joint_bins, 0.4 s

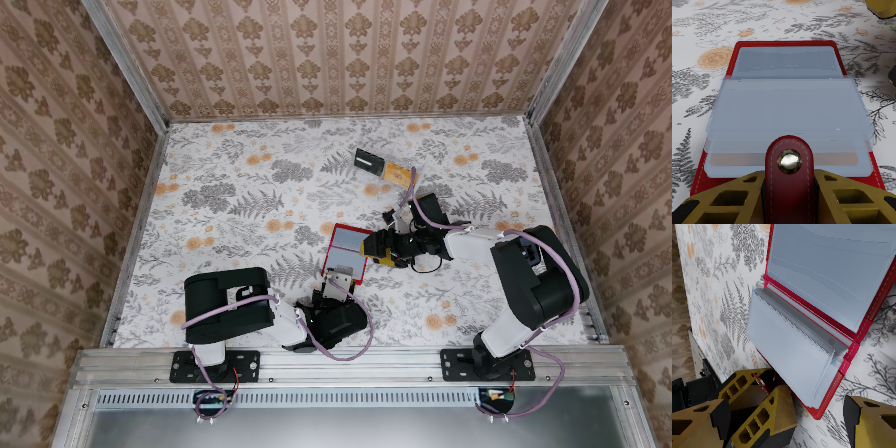R joints 25 93 40 -4 -47 36, 248 -60 57, 3 81 -59, 6 -59 -81, 61. L joints -78 106 30 29 -56 -39, 200 19 18, 89 -20 -42, -24 -97 -4, 21. Camera -166 -1 954, 49 3 -87, 0 -100 -3

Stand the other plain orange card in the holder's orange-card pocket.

129 131 127 133 129 129 164 128 128 128 128 128 128 0
